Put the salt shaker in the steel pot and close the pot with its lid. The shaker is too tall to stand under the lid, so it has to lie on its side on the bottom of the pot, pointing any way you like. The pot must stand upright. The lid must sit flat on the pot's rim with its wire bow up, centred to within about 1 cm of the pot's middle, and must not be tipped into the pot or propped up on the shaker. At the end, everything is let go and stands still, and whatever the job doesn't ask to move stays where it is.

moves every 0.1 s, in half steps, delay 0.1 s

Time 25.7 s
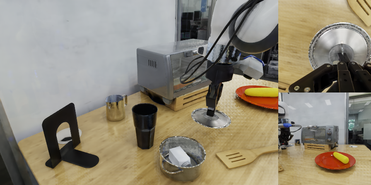C524 R553573373497600500448499414003e629444306

R452492449499506494497
R442494444500506493497
R451494457501506495497
R448496454501506495497
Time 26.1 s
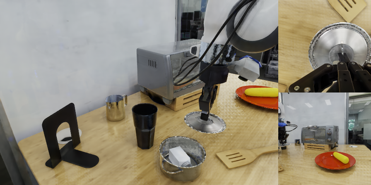C524 R546572366497600499448498415003e628444304

R446496455500506493497
R437498449502506492497
R450500462502504492497
R448504463502504492497
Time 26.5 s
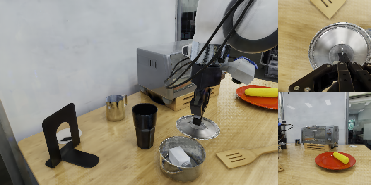C524 R537570356497600499448497415003e626444302

R454508469502504492497
R453508472502506492497
R457508474502506492497
R467508482503504494497
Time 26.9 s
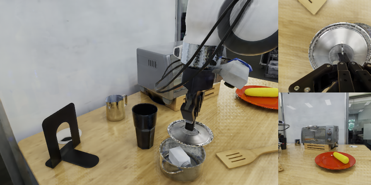C524 R531570350497600498448497415003e624445301

R471510487503504494497
R476510491503504494497
R478512494503506494497
R478512494505506493497
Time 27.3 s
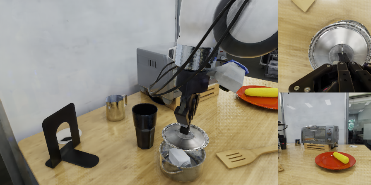C524 R528570347497600498448497415003e622445301

R480512493505506493497
R480512493503504494497
R480512493503504494497
R485510497503504494497
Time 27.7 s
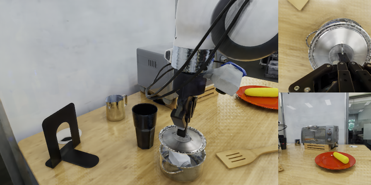C524 R526571345497600498448497415003e621446301

R488510503503504494497
R491508505503504494497
R494508506503506494497
R494508506502506492497
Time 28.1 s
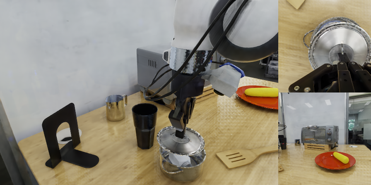C524 R525571345497600498448497415003e620446301

R494508506502504492497
R493508504503504494497
R495506503
R498504501
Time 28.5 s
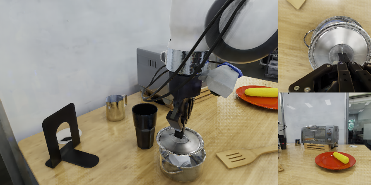C524 R524572345500600500446499416003e619447302

hold
R504498502
R504496502
R504498502
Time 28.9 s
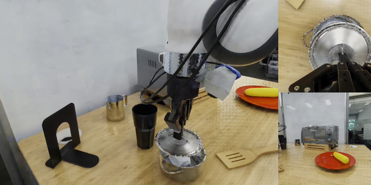C524 R524572345500600500446500416003e618448302

hold
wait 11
R507504496
R510512494
R514520492
